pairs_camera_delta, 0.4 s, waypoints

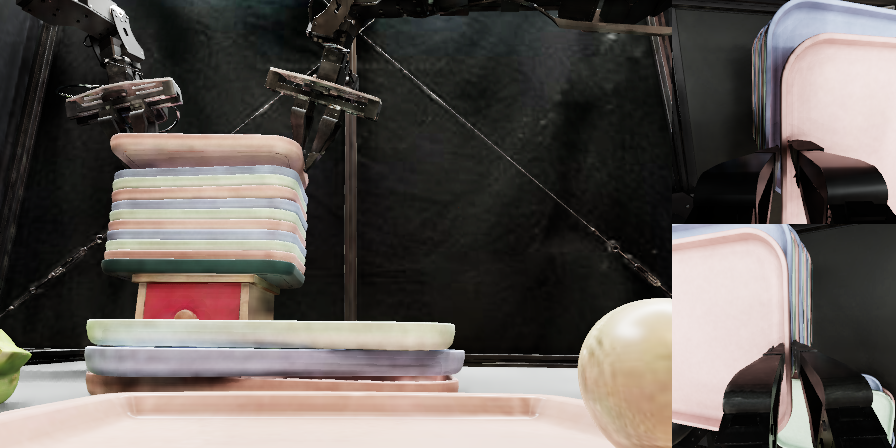R -44 -80 587, -30 94 17, 94 32 -11, 4. L -276 -83 607, 25 96 -14, 97 -25 5, 5. Camera 36, 1 -97 26

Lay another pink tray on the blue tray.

R: position x=-4 y=+0 z=+24 rotation rx=+1.0 ry=+2.0 rz=+0.9 grip=-4 | L: position x=-4 y=+8 z=+26 rotation rx=+0.8 ry=+0.3 rz=-1.1 grip=-5
